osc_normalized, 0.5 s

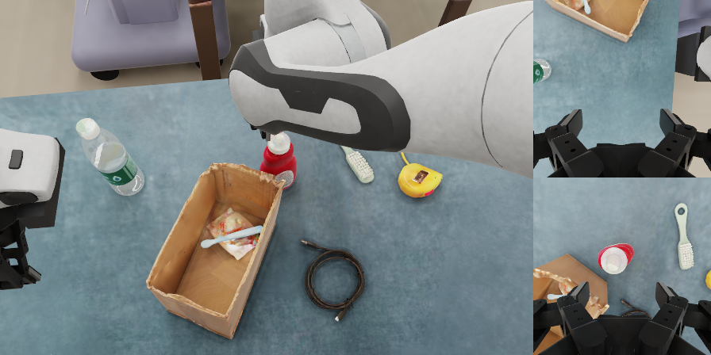R 526 -29 218, 0 0 -100, 16 -99 0, 75. L 320 320 309, -3 0 -100, -100 -1 3, 85. Camera 84 49 866, 48 -4 -88, -9 -100 0

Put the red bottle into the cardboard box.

[0.047, 0.056, -0.059, 0.007, -0.008, 0.124, -0.76, -0.001, 0.024, -0.002, 0.000, 0.000, 0.000, -1.00]
